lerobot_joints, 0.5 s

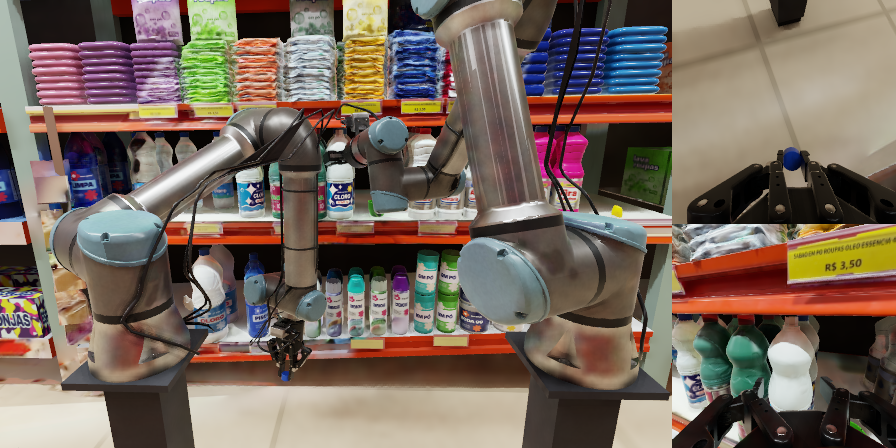R joints 116 -70 127 -222 -96 -178, 529 26 763, 91 32 -26, 33 -94 0, 78. L joints 52 -25 117 -172 -90 -19, 414 195 173, -14 12 -98, 34 94 6, 27. Camera -553 -1 866, 97 5 -25, 4 -100 -2
{"right_j1.pos": 116.3, "right_j2.pos": -70.3, "right_j3.pos": 127.2, "right_j4.pos": -221.8, "right_j5.pos": -96.3, "right_j6.pos": -178.0, "right_grip.pos": 89, "left_j1.pos": 52.0, "left_j2.pos": -24.9, "left_j3.pos": 117.0, "left_j4.pos": -171.6, "left_j5.pos": -90.0, "left_j6.pos": -18.5, "left_grip.pos": 30}

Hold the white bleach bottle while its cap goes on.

{"right_j1.pos": 115.5, "right_j2.pos": -66.6, "right_j3.pos": 120.6, "right_j4.pos": -218.9, "right_j5.pos": -95.5, "right_j6.pos": -178.3, "right_grip.pos": 88, "left_j1.pos": 52.0, "left_j2.pos": -24.9, "left_j3.pos": 117.0, "left_j4.pos": -171.6, "left_j5.pos": -90.0, "left_j6.pos": -18.5, "left_grip.pos": 0}
